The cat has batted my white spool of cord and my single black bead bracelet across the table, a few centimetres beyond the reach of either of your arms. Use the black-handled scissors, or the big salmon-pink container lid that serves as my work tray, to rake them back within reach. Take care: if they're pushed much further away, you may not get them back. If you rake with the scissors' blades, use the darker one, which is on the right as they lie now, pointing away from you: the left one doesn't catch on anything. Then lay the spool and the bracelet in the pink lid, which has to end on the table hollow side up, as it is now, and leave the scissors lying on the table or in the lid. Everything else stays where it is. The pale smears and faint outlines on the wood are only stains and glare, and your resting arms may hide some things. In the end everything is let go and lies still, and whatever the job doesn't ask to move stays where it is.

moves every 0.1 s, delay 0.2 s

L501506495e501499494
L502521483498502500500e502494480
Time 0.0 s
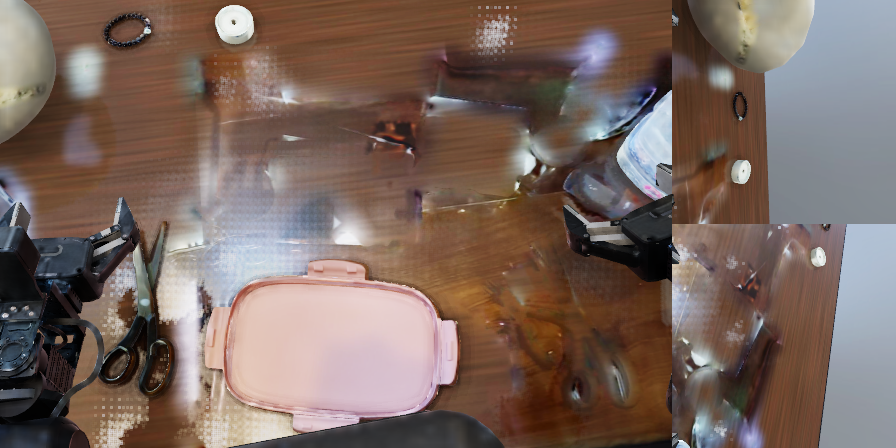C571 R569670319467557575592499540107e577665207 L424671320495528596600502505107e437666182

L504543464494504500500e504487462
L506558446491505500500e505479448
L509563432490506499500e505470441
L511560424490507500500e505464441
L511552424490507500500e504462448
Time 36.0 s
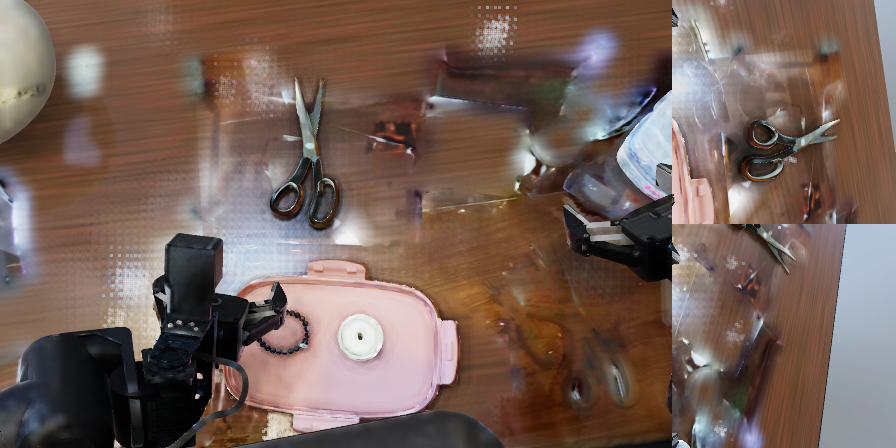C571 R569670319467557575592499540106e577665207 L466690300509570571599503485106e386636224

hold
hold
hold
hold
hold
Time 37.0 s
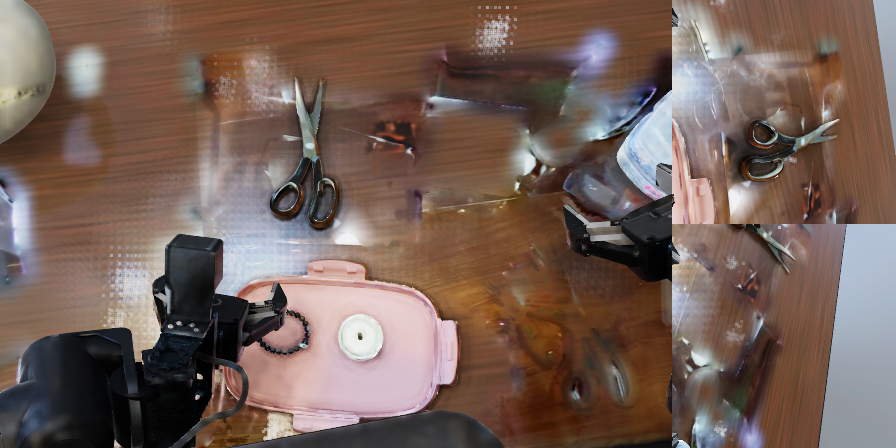C571 R569670319467557575592499540106e577665207 L466690300509570571599503485106e386636224

done
